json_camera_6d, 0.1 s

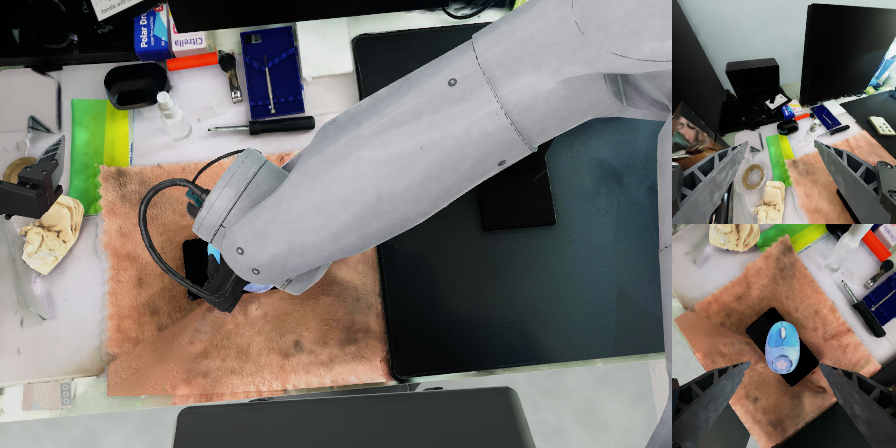R -93 30 782, -17 12 98, 54 -82 19, 82. L -308 -82 704, 17 -61 77, 98 20 -6, 83. Camera 859, 0 -24 -97
{"right": {"position": [-0.093, 0.030, 0.782], "rotation": [-0.827, -0.556, -0.078, 0.535, -0.823, 0.190], "gripper": 0.082}, "left": {"position": [-0.308, -0.082, 0.704], "rotation": [0.123, -0.766, -0.631, 0.978, 0.203, -0.056], "gripper": 0.083}}

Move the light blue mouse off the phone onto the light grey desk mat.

{"right": {"position": [-0.094, 0.031, 0.782], "rotation": [-0.827, -0.557, -0.078, 0.535, -0.822, 0.194], "gripper": 0.082}, "left": {"position": [-0.308, -0.082, 0.704], "rotation": [0.123, -0.766, -0.631, 0.978, 0.203, -0.056], "gripper": 0.083}}
